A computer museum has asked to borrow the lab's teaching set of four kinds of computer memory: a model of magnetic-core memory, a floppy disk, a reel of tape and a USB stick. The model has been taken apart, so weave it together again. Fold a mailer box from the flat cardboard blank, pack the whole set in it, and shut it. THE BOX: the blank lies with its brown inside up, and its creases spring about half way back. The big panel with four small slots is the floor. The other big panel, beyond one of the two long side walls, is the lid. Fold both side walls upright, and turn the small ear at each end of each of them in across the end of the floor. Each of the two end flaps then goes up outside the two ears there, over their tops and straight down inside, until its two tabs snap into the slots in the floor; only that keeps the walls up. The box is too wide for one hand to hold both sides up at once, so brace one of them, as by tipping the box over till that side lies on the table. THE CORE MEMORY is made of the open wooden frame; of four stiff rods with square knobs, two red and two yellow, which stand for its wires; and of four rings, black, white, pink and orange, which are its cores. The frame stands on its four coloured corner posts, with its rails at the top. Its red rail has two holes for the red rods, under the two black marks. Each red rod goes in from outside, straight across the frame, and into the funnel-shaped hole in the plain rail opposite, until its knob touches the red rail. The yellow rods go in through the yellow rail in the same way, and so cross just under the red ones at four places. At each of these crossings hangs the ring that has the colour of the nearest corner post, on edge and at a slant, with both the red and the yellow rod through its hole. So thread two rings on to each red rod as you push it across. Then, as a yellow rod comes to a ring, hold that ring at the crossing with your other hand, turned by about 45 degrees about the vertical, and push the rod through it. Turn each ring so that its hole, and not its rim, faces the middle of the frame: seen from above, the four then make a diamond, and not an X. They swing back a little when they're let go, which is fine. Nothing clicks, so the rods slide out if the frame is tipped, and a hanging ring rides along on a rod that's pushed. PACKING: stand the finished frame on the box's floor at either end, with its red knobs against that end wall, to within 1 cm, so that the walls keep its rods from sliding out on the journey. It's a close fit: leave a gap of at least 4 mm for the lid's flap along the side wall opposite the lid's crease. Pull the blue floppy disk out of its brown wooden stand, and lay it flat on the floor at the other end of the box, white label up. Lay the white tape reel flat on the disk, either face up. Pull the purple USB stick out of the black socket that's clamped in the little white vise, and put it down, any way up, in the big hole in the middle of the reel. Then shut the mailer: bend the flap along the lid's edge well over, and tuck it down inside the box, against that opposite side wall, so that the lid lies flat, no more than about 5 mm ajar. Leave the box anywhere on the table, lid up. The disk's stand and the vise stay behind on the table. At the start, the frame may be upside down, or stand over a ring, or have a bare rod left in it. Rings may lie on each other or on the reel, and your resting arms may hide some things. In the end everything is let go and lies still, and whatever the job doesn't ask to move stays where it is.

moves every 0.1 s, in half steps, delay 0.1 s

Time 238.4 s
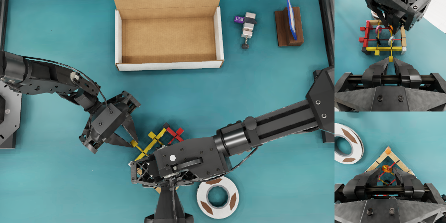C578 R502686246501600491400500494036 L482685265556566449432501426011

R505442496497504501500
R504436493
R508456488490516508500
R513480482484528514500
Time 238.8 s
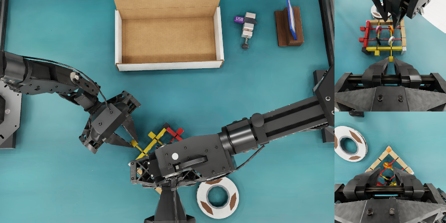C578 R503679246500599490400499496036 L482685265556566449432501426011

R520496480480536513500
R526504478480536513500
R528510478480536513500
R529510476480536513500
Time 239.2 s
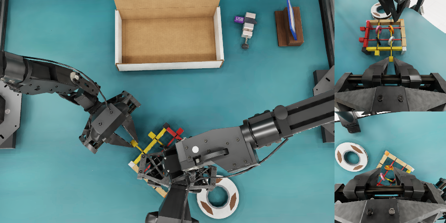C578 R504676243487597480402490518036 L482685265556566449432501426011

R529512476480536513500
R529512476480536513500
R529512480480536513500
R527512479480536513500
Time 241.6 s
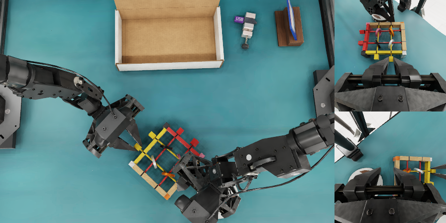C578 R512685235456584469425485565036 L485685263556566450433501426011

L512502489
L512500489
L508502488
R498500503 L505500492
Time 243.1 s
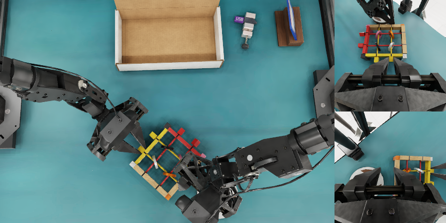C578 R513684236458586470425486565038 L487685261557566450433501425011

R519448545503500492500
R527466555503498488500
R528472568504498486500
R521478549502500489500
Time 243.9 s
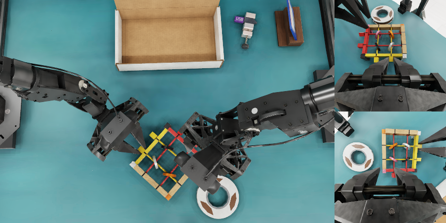C578 R519678258471592475425494566041 L487684261556566450433501426011

R494500546502500489500
R489504540503498492500
R487512544502498489500
R486510536503498492500
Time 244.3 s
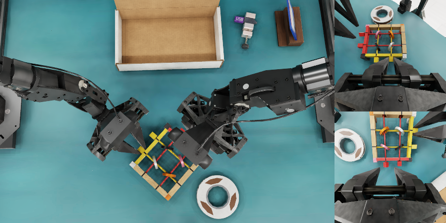C578 R519680269477595477426498567041 L487684261556566450433501426011

R487514513
R490520496
R489518488
R491516487
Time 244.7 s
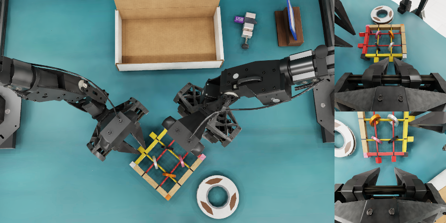C578 R518684274480596479426500568041 L487684261556566450433501426011

R495508485
R497502486
R495498482
R494498480
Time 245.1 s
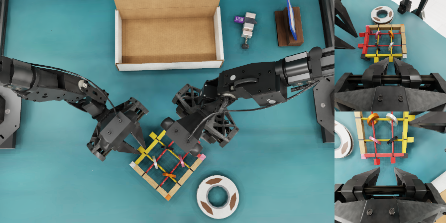C578 R517685274480596479426499568041 L487684261556566450433501426011

R491496477
R486494474
R485492471
R486492470
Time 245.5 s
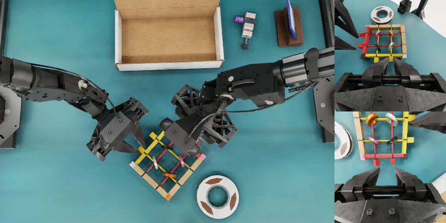C578 R517686273480596479427500568041 L487684261556566450433501426011

R488492474
R491492477
R494492480
R494492480
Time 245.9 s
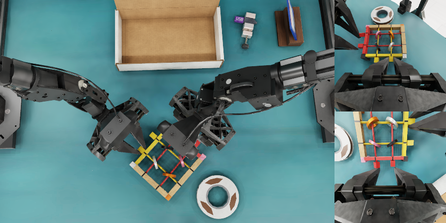C578 R516686272480596479426500568041 L487684261556566450433501426011

R494492480
R495494482
R496496491
R498498496
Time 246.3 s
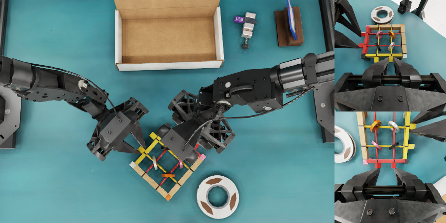C578 R515685270480596478425500566041 L487684261556566450433501426011

hold
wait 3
R512478515499496497500 L500502500501500498531
R526456530502494494500 L500502500501500498531
R531442541502492494500 L500502500501500498524
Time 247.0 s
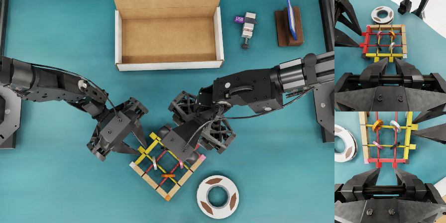C578 R517684270483596478424501565041 L487684261557565450433501426026

R535450560503488492500 L500502500502502501506
R543468570504484490500
R549478579503482488500
R543486563502486489500
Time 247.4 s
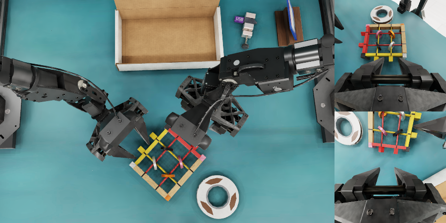C578 R523677278490597478418505557041 L487684261556566450432501426041

R547488561503486488500 L497498505499500497500
R553488562504484486500 L489500510
R559488571504480483500 L483502515497500498500
R550492560502486485500 L483502513
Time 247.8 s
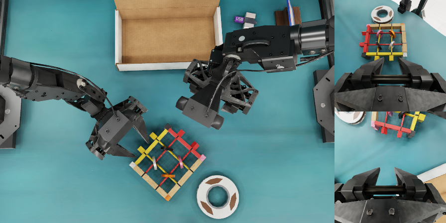C578 R530675288500598479413510548041 L486684262557565450433502426041

R550492560502486485500 L490502512
R553490562504482486500 L491500514
R558486570504482483500 L495500516498502499500
R546488558503488488500 L494502513
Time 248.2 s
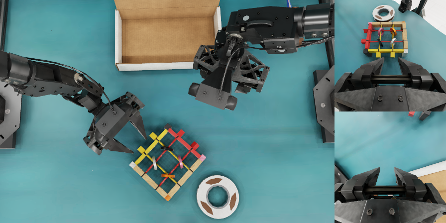C578 R538674298511598481409518538041 L485684265557564449433501426041

R546488558503486488500 L500504514
R550486563503482488500 L505506515
R557484571502480485500 L510506518
R545486559503486488500 L515502514
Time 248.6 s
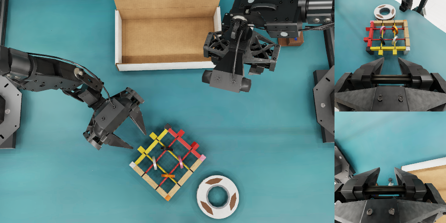C578 R546673308521596484407525528041 L485685268557564449432501426041

R546486558503486488500 L510500506
R550486563504482486500 L506500502
R558486570504480483500 L506500502
R549488557503486488500 L504502500
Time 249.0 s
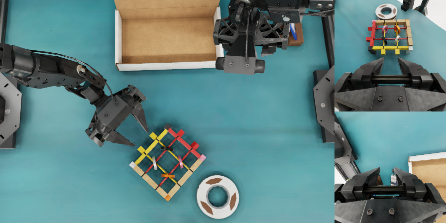C578 R553671318530595489407532519041 L486685269557564449432501427041

R549488557502486485500 L507502500
R553486562502482485500 L509500496
R560486569504480483500 L509500494
R549490557502486485500 L506500494
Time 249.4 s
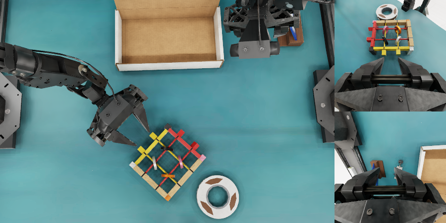C578 R561669328538592494408539509041 L487685269557564448432501426041

R546490551502488485500 L506500490
R547490553502486485500 L509500486
R546494551502486485500 L508500488
R543496544500490486500 L505502489
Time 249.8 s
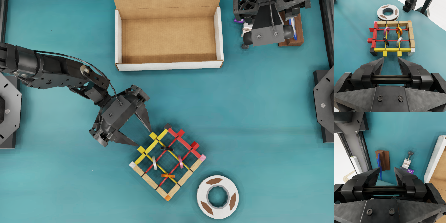C578 R567667337545590500410545502041 L488685269558564449433501426041

R535498531500492488500 L496496500
R527498524499494490500 L485490505
R523500517500496493500 L486478508
R517500511499498494500 L486472508
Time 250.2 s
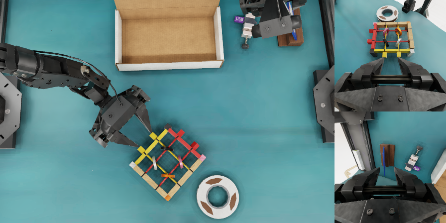C578 R571666342548588504412548498041 L488684268557564448432501426041

R515500507 L485476505
R515502507 L486480503
R515502507 L487484501
R513500506 L487484501
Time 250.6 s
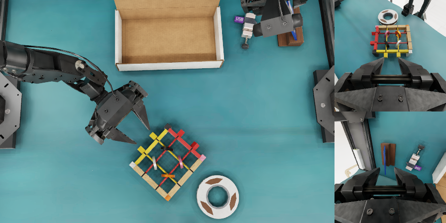C578 R572666343549587504413549497041 L487679270558563448432501426041

R514502504 L487486501
R514502504498498496500 L489486502
R512502503 L490492501
R509502501 L493496500
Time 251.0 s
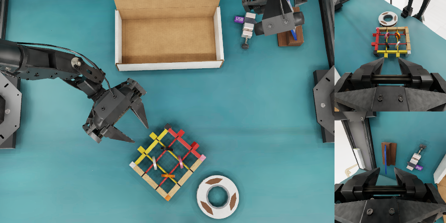C578 R572666344549587504413549497041 L486676270557563448432502427041

R508502498 L493500500
R506502499 L493502500
R504502498 L493502500
R504502498 L494502501
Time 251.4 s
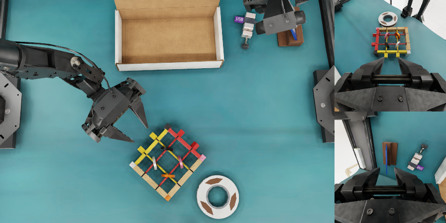C578 R573666344550587504413550496041 L486676270557563448432502427041

L494502498
L496502500
hold
hold
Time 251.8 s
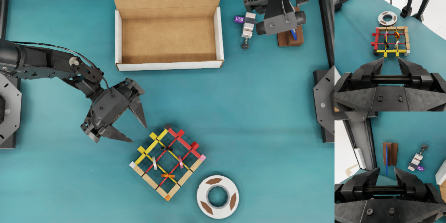C578 R573666344550587504414550496041 L485676270557564448432501427041

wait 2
R506512502501502498493
R514524504499504497493
R517528504
R512522503
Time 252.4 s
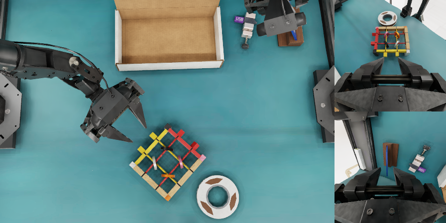C578 R575669344551586503414551496035 L485676270557564448432501427041

R509520501
R509518501
R510518499
R509516501
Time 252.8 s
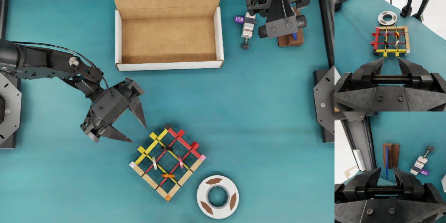C578 R577672344551586503414551497035 L485676270557564448432501427041

R509516501
R509516501
R506512499
R503506499
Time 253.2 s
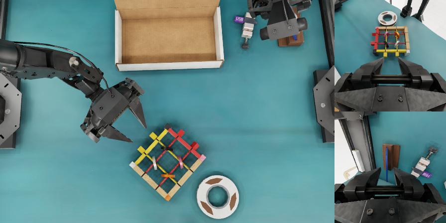C578 R578674344551586503414551497035 L485676270557564448432501427041

R503504499
hold
hold
R500502500501502498466
R500502500501502498466
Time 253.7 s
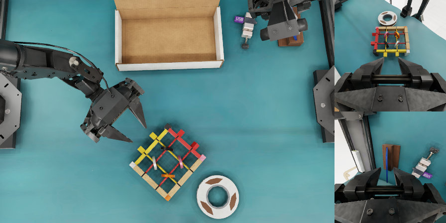C578 R579675344551586503414551497028 L485676270557564448432501426041

R500500500500502500480
hold
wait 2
R491486499
R484474499
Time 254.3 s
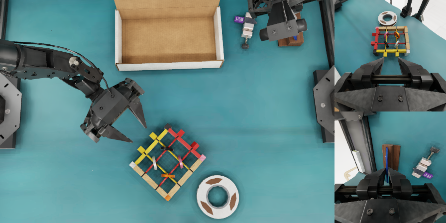C578 R579675344552586502414552498004 L485676270557564448432501426041

R476464501
R472458503
R463454498
R458454495502496504498
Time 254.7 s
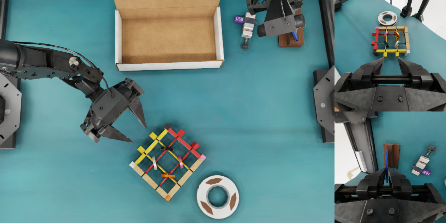C578 R577670344553585501415553499004 L485676270557564448432501426041

R440456483503496507498
R427458473502496508498
R418462465502496508498
R441476474501496506498
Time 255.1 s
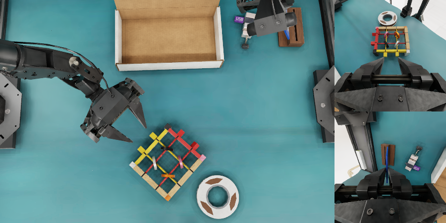C578 R568664341551586502414551498004 L485676270557564448432501426041

R441476474501498506498
R433472472500500507498
R421468464500498507498
R442476472500496507498
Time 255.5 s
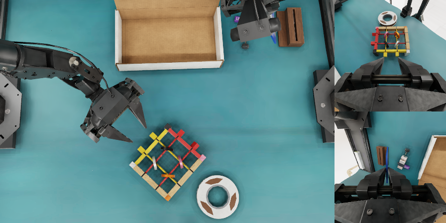C578 R558661336550587502413550498004 L485676270557564448432501426041

R440478476500496507498
R428478478500498507498
R415474474500498507498
R437480476500498507498
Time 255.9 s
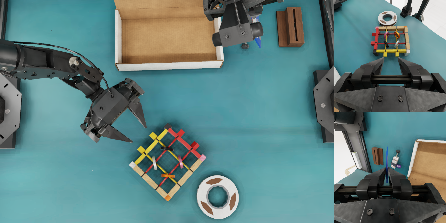C578 R548658332548588502412548498004 L485676270557564448432501426041

R437486491500498507498
R424492504500500507498
R417494504500500507498
R438492501502498508498
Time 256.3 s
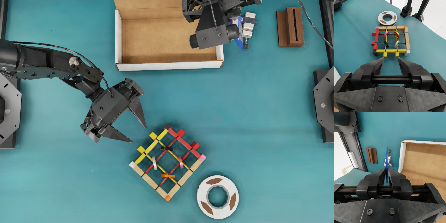C578 R537657332547588502412547498004 L485676270557564448432501426041

R448494503500498507498
R453496510500498507498
R455496512500498507498
R462494511501498506498
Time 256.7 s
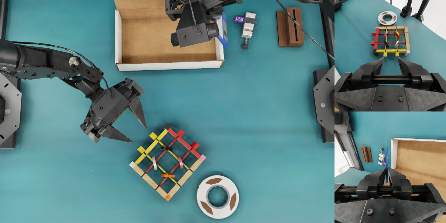C578 R529659333546589502411546498004 L485676270557564448432501426041

R470494510501498506498
R473490509500498507498
R476490508500498507498
R477490507501498506498
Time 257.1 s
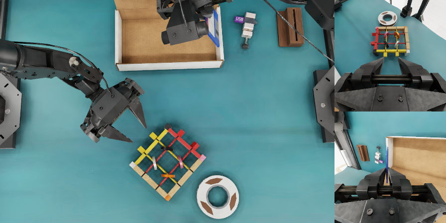C578 R525660335545589502411545497004 L485676270557564448432501426041

R477490507501498506498
R479490508500498507498
R482488505500498507498
R486484503501498506498
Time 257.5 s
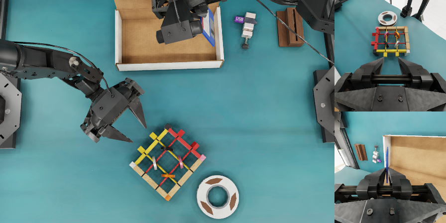C578 R523661335545589502411545497004 L485676270557564448432501426041

R489484502501500506498
R492484502501500506498
R492484502501498506498
R493484500501498506498
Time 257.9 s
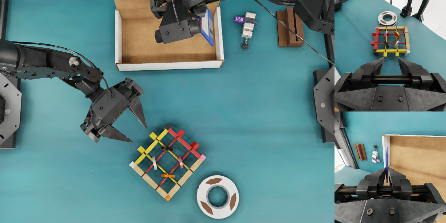C578 R522661336545589502411545497004 L485676270557564448432501426041

R496486502
R497488501
R497490501
R498490499
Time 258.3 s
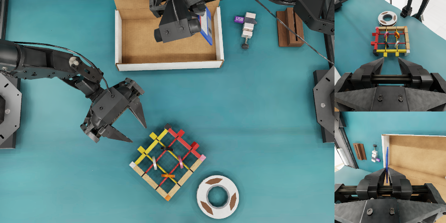C578 R521661336544590502410544497004 L485676270557564448432501426041

R500494500
R500494500
R498494499
hold
hold
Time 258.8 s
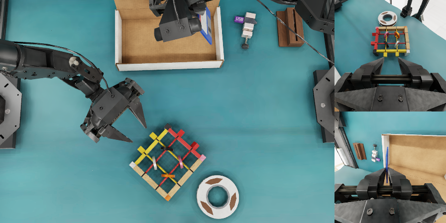C578 R521660336543590503410543497004 L485676270557564448432501426041

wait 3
R507520500
R516540501
R515536498
R518538497498500499498
R517538499
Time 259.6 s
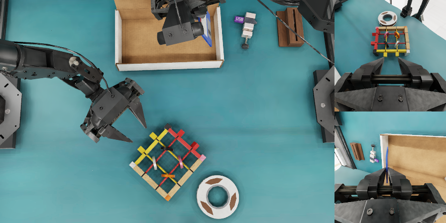C578 R522664336542591503409542495004 L485676270557564448432501426041

R519540500
R514530500
R513526499
R510526499
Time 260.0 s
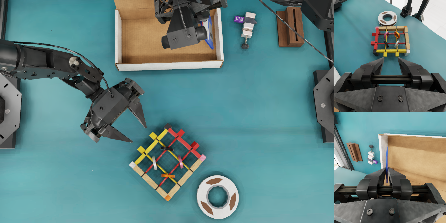C578 R523668336541591504409541495004 L485676270557564448432501426041

R511528498
R511528498
R510528499
R510530499
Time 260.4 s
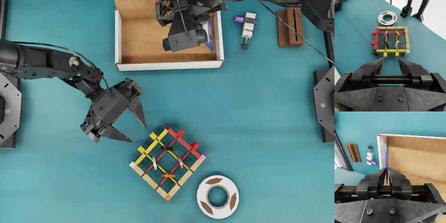C578 R524671336540591504409541495004 L485676270557564448432501426041

R510528499
R511524498
R513522499497502493498
R511520498497502493498
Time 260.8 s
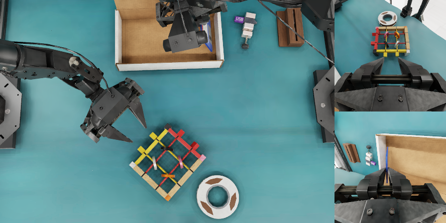C578 R524672336540592504408540495004 L485676270557564448432501426041

R511520498497502493498
R511520498497502493498
R510518499499502494498
R507512497
R503508499
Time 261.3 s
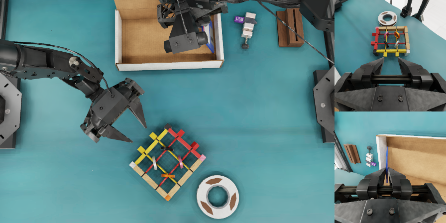C578 R525673336541591503409542495004 L485676270557564448432501426041

R501506498
hold
hold
hold
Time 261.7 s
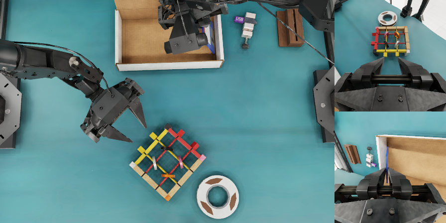C578 R525674336542591503410542495004 L485676270557564448432501426041

hold
R500500500500500500534 L502518497499500502500
R500500500500500500534 L507534497
R500500500500500500524 L507548493
R500500500500500500506 L506552490498502503500
L504534490
